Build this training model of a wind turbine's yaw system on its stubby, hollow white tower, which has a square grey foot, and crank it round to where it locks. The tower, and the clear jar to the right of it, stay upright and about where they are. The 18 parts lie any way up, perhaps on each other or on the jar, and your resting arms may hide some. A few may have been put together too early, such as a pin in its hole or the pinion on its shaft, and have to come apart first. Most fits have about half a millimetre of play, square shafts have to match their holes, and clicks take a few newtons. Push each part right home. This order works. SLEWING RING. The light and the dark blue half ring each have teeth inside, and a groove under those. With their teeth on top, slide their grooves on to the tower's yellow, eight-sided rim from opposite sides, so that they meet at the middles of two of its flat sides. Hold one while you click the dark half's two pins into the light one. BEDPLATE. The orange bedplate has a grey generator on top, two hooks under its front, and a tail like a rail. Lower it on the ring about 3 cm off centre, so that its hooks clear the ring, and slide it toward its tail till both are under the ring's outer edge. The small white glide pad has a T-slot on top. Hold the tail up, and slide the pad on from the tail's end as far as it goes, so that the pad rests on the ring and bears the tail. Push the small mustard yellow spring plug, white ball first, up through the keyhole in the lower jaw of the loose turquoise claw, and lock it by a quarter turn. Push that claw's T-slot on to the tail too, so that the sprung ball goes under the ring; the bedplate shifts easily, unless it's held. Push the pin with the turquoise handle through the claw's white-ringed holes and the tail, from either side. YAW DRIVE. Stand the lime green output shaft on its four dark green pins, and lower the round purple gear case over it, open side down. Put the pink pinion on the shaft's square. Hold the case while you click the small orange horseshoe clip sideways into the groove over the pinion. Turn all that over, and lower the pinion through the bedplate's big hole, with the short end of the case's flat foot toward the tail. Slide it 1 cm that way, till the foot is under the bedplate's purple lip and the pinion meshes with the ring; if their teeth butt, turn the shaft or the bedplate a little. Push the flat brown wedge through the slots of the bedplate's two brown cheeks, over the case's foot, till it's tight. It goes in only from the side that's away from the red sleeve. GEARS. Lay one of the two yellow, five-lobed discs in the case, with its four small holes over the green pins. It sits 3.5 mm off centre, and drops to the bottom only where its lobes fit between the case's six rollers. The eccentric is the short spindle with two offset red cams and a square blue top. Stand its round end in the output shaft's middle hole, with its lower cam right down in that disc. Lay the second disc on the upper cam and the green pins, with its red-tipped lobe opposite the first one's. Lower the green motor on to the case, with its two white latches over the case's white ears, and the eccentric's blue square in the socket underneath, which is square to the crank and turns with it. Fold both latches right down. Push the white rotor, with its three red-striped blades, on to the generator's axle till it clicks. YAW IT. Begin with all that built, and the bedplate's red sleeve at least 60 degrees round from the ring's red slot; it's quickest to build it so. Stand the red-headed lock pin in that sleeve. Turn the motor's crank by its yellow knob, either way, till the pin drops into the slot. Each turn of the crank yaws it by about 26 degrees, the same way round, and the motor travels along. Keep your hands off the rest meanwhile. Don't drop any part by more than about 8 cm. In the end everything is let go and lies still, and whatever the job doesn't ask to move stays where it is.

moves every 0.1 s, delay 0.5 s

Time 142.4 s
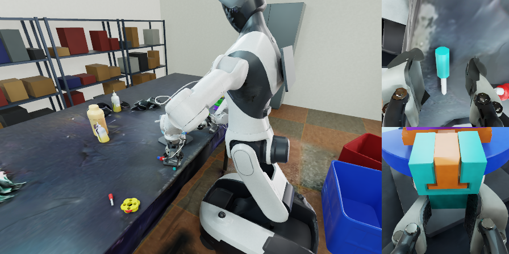C528 R494653535409515461461499592035e597595603 L476666455501600500401501514040e495559392

R497500500 L503506501
R498500500 L503505500
R498500500 L502503501500500499460
R498500500 L502501500500500499460
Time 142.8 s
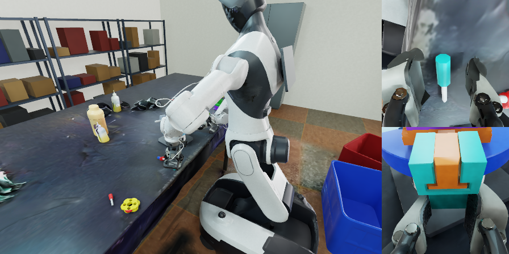C528 R494653535409515461461499592035e597595603 L476668454501600500401501514040e495561392

R498500500 L502500501500500499473
R498500500 L501500501500500500487
R498500500 L501500501500500500487
R498500500 L501500501501500500487
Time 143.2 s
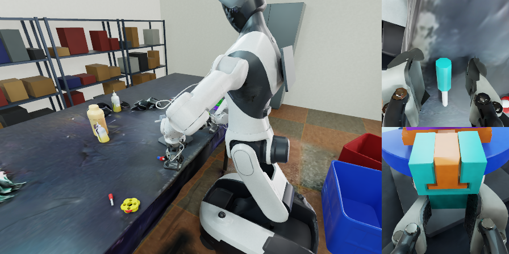C528 R494653535409515461461499592035e597595603 L476670454501600500401501514034e495562393

R498500500
R498500500
R498500500
R498500500
R498500500
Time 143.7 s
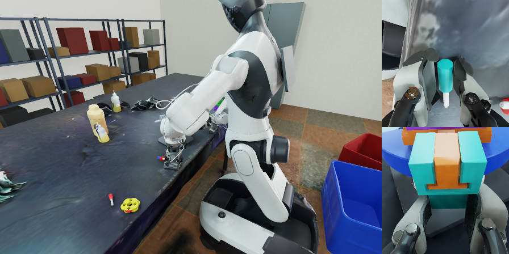C528 R494653535409515461461499592035e597595603 L476670455502600500401502514014e495562393

R498500500
R498500500
R498500500
R498500500
R498500500
R498500500
R498500500
R498500500
R498500500 L500496500
R498500500 L500492500
R498500500 L499485500
R498500500 L498479500
R498500500 L505467509501495497490
R498500500 L513458518503491493490
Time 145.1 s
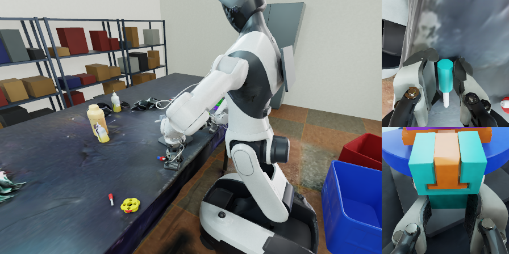C528 R494653535409515461461499592035e597595603 L476670455502600501401502514014e495561393

R498500500 L519460530504490492490
R498500500 L522467535504490492490
R498500500 L524477536504491492490
R498500500 L520483532503492493490
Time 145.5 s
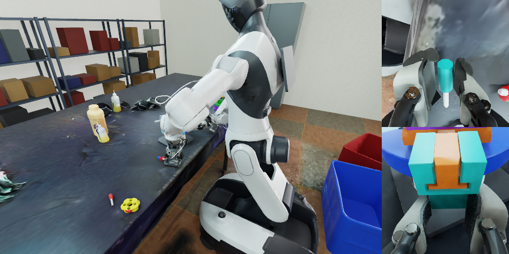C528 R494653535409515461461499592035e597595603 L478663455504600501401504513014e495557392

R498500500 L519486530503493494490
R498500500 L519487531503494494490
R498500500 L520488532502494493490
R498500500 L519488532502493493490
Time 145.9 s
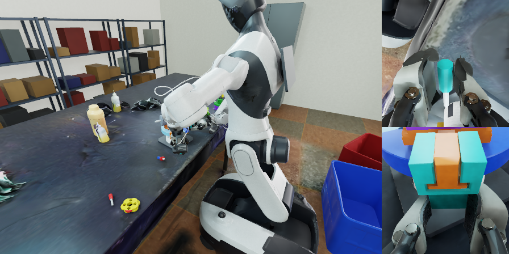C528 R494653535409515461461499592035e597595603 L485651464514599505401514499014e494554391

R498500500 L518490533502493493490
R498500500 L518491533502493493490
R498500500 L517492533501493493490
R498500500 L516494533501494493490
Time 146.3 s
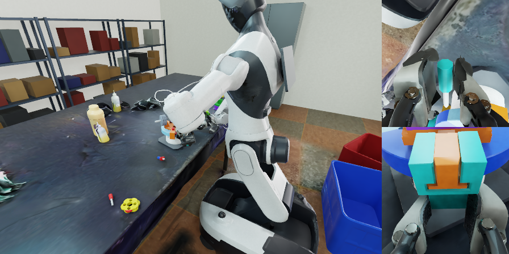C528 R494653535409515461461499592035e597595603 L495644476524596511404525488014e492562395

R498500500 L515496535501494493490
R498500500 L513497532501494493490
R498500500 L508497522501496495490
R498500500 L503499518500497496490e493505515
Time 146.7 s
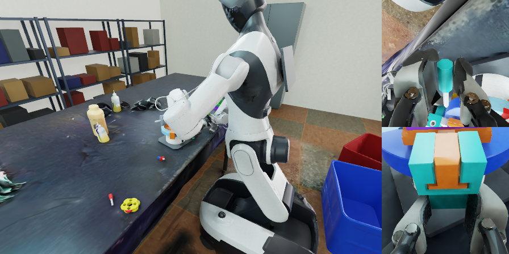C528 R494653535409515461461499592035e597595603 L502641489532593515409535478014e491573402

R498500500 L501501518500497496490e493504516
R498500500 L499502518500497497490
R498500500 L500501514500498498490
R498500500 L500501511500498498490
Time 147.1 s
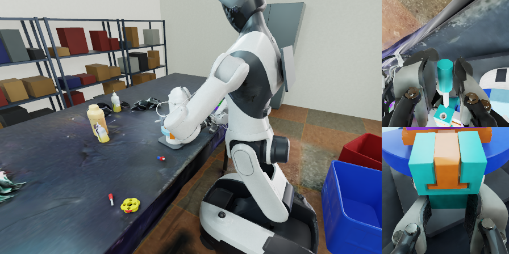C528 R494653535409515461461499592035e597595603 L508639501539590519415544471014e490581411

R498500500 L500501509
R498500500 L500500509500499498490
R498500500 L500500509500499498490
R498500500 L500500509500498498490
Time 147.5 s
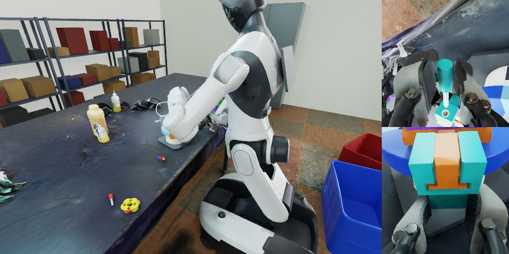C528 R494653535409515461461499592035e597595603 L509640508543588521418547467014e488584417

R498500500 L501500507
R498500500 L500500504
R498500500 L500500502
R498500500
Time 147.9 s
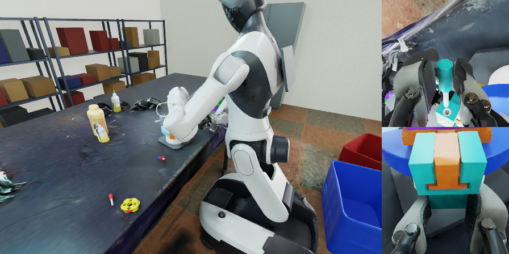C528 R494653535409515461461499592035e597595603 L509640511544587521420549466014e488586420

R498500500
R498500500
R498500500
R498500500
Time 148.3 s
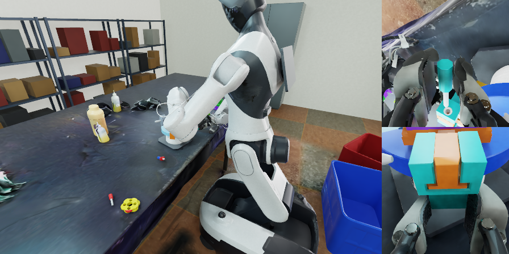C528 R494653535409515461461499592035e597595603 L509640513545586522421550464014e488587421

R498500500
R498500500
R498500500
R498500500
R498500500
R498500500
R498500500 L498500502
R498500500 L497501504
R498500500 L496501506499500500490
R498500500 L497501505
R498500500 L496500506
R498500500 L496500506
R498500500 L497500505
R498500500 L498500505
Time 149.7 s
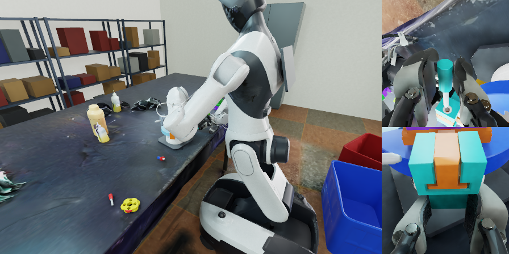C528 R494653535409515461461499592035e597595603 L508640514546586522421550464014e487587423

R498500500 L498500506
R498500500 L498500505
R498500500
R498500500 Le497496499
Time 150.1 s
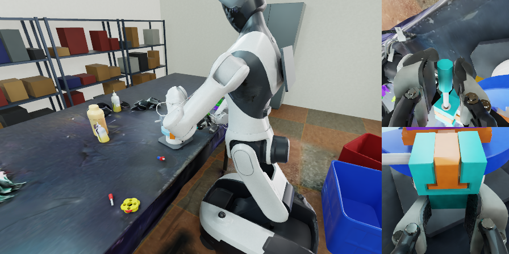C528 R494653535409515461461499592035e597595603 L507640517546586521421550464014e487588426

R498500500 Le497496499
R498500500
R498500500
R498500500
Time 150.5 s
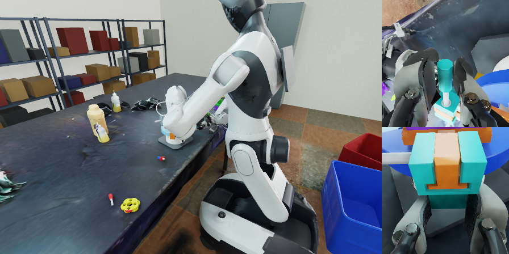C528 R494653535409515461461499592035e597595603 L506640518545586521421550464014e486588427

R498500500
R498500500
R498500500
R498500500
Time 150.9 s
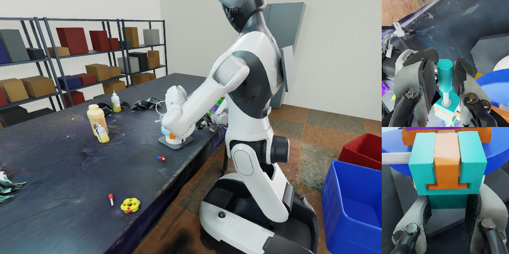C528 R494653535409515461461499592035e597595603 L506640518545587521421550464014e485587428

R498500500
R498500500
R498500500
R498500499 L498500504500500501490
R498500498 L496500509
R498500498 L495500512
R498500498 L494500512
R498500498 L495500510
R499500498 L495500509
R499500498 L495499509
R499500498 L495499509
R499500498 L495500509
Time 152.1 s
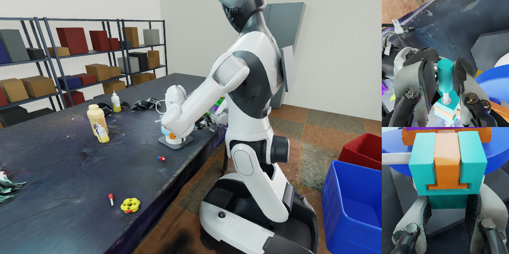C528 R494653535409515462461499592035e597595603 L505640521545587520421550464014e485587430

R499500498 L495500510
R499500498 L495500511
R499500498 L496500508
R499500498 L497500506
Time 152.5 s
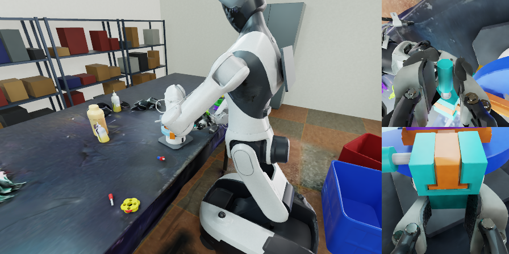C528 R494653535409515462461499592035e597595603 L504640523545587520421550464014e484588433

R499500498 L497500504
R499500498 L497500504
R499500498 L498500504
R499500498 L498500504
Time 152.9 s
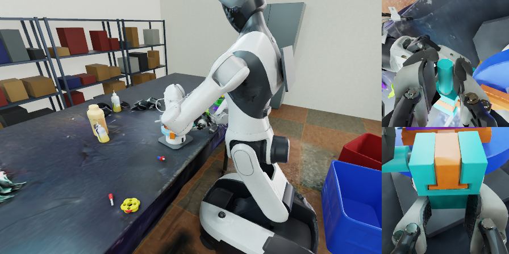C528 R494653535409515462461499592035e597595603 L503640525545587520421550464014e484588435

R499500498 L498500504
R499500498 L498500504
R499500498 L498500504
R499500498 L498500504
R499500498 L498500504
R499500498 L498500504
R499500498 L498500504
R499500498 L498500504
R499500497 L497499505501500499490
R499500496 L497498506500500497490
R499500496 L497499505
R500500496 L497499504
R500499496 L498499504
R499499496 L498499504
R499500496 L497499504
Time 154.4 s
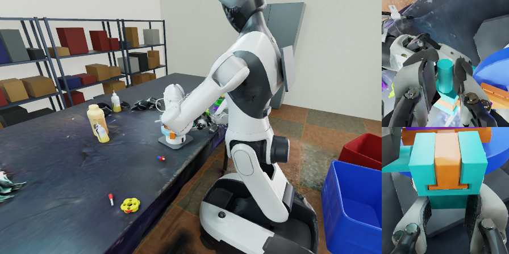C528 R494653535409515462461499592035e597595603 L503640526547586520422551464014e483588436

R500500496 L497499504
R500499496 L498499504
R500499496 L498499504
R500500496 L498499504
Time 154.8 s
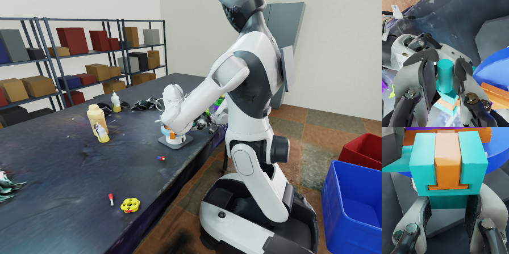C528 R494653535409515462462499592035e597595603 L503640526548585519422552464014e483588437

R500500496 L498499504
R500500496 L498499504
R499499496 L498499504
R499499496 L498499504
R500500498 L499500502
R500500499 L500500501500500500490
R500500499500500500514 L499500501500500500514
R500500499500500500514 L499500501500500500514
R500500499500500500512 L499500501500500500512
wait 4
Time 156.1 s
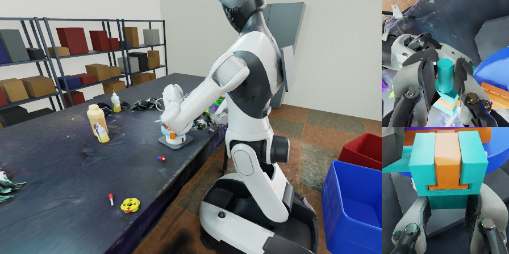C528 R494653535409515462462499592040e597595603 L503640526548585519423552464019e483588437

R507499503 L497494499
R513498505 L494488498
R524498510 L487477496
R532497512 L483470494
R524499510 L485479496
R518492517502500492508 L481482499500501509500
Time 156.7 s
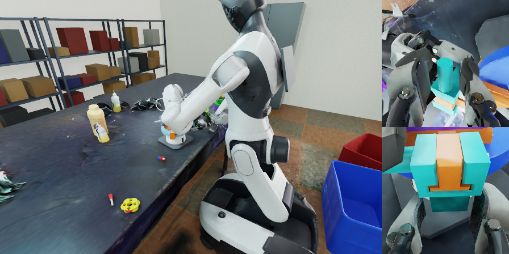C528 R494653535409515462462499592047e597595603 L502640526548585519423552464026e483588437

R518482526504501486508 L476477499499502516500
R510474533505502486505 L471476500500503518500
R501473530505501487500 L473482500500503516500
R496477524504501490500 L480489500499502512500
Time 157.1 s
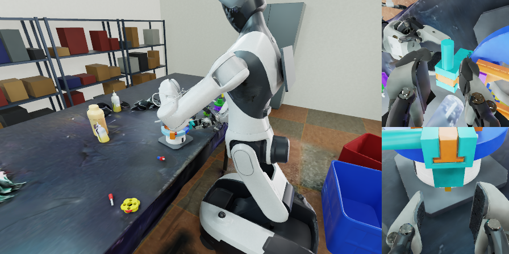C528 R503652539409515462462498592047e604590607 L498631525549585519423552464026e479582436

R493476525504501491500e514479506 L479490500499503513500
R492476526504501489500e512480505 L475491500499503515500
R491477525504502491500 L478492500499502512500
R490477524504501491500 L479493500499502512500
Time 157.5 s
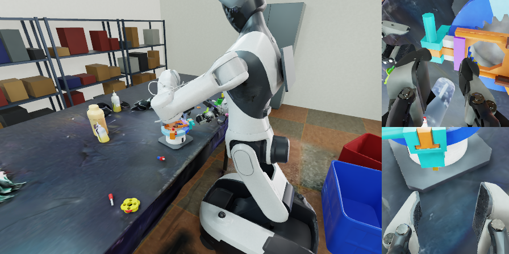C528 R509647548413534464463501593054e612579614 L489624525532593518413536466027e473573437

R489477526504501489500 L475493500500503514500
R487477525505501491500 L478493500500503512500
R487477524505501491500 L479492500499503512500
R486477525505501489500 L476492500499503513500e494478502
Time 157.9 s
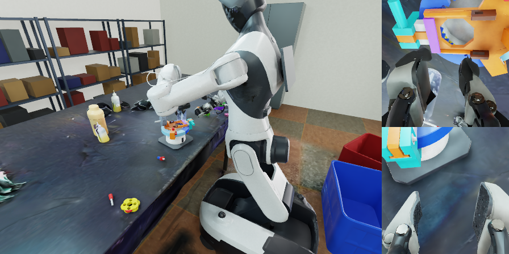C528 R507639558419550468464502593054e616570617 L480620525515598516407519469027e470566438

R485477523504501492500 L479492500500503512500e495479501
R484477523504501492500 L477491500499503513500
R485479526505502488500 L474490501499503514500
R484479523504501491500 L479491502499503511500
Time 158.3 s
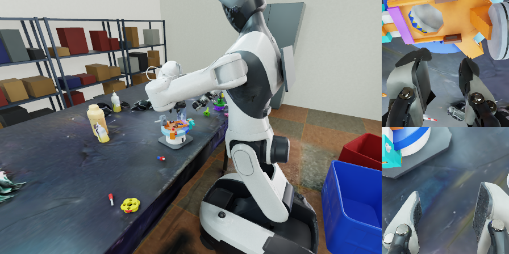C528 R504632567428564472466502594054e615565619 L471617525498599515404502472027e468560439

R482479523504501492500 L480490502499503511500e497477502
R483481526505502489500e469500501 L477488502500504514500e496473502
R482481522504501491500e471500500 L478488501500503513500
R481483521503501491500 L479488501499503512500
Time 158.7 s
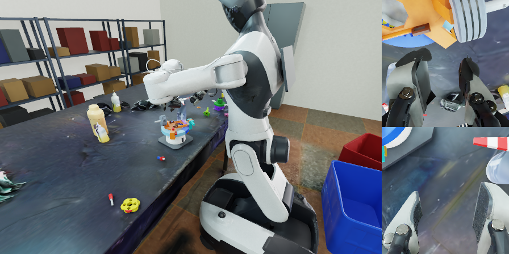C528 R500625577440577477467503595054e610562620 L461614526480597514404484476027e466553439

R481485526505502488500 L477485502499504513500
R481484523505502491500 L481487502499503512500e499477504
R478496520505502490500 L481485503499503513500e500473505
R477508522505502486500 L476480504498505516500
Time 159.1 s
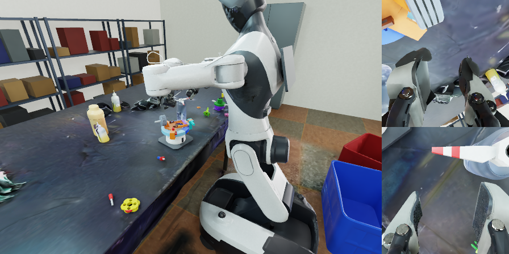C528 R495619585451586483469501595054e600560621 L453610527466593515407469481027e465547440

R482507515504501490500 L483485503499504511500
R491501506502501497500 L484484503499504511500
R498500502e498486501 L479478505499505516500e502478505
Re500484502 L486484504499503511500e502477506
